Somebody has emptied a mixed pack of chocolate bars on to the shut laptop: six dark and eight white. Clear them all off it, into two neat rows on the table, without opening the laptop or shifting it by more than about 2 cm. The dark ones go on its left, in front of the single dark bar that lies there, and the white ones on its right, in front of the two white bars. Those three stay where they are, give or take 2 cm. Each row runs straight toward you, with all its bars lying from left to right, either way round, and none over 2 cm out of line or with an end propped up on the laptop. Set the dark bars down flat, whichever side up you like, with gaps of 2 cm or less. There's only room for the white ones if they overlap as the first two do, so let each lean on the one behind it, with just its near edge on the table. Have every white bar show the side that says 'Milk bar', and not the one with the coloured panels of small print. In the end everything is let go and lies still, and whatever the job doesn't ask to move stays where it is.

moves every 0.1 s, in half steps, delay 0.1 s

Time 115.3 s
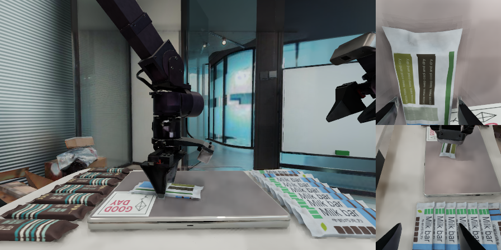C503 R569506325422562501502500600057 L491544340499600501482500402062

hold
hold
hold
hold
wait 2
R500500500500500500506 L500500500500500500460
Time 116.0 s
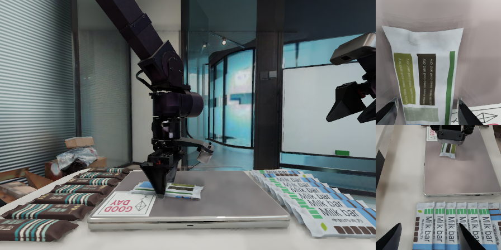C503 R569506325422562501502500600057 L491544340499600501481500402062

R500500500500500500506 L500500500500500500460
L500502498500500500460
L500502498500500500460
L500500500500500500460
hold
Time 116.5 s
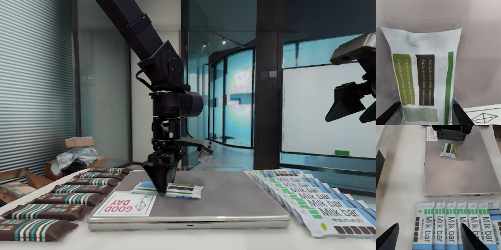C503 R569506325422562501502501600062 L491544340500600501481500402050

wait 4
R485502504500500504500 L500482500
R471502508499500508500 L500466500
R429504519501502522500 L504440499497498475490
R398504528502502534500 L510418501497496447490
R380504538502502545500 L517416506495494427490
R378502541502504549500 L523426509494494421490
